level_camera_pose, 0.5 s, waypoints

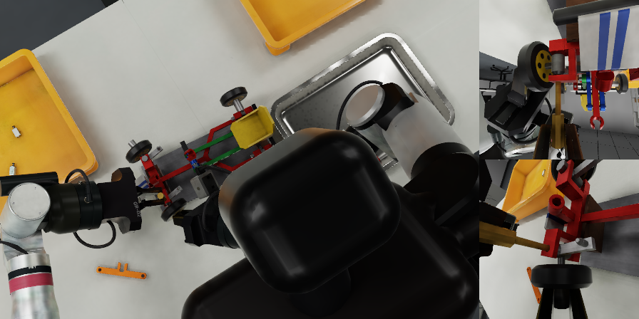R -113 1196 99, -81 56 16, 56 68 48, 14. L -158 1123 133, 85 50 18, -20 0 98, 12. Camera 1285, 0 98 18, 100 0 0
R472799275419556516556568548014 L460781283585550518480500598012

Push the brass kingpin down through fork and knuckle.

R472799275419556515556568548000 L461782283585550517480500598000
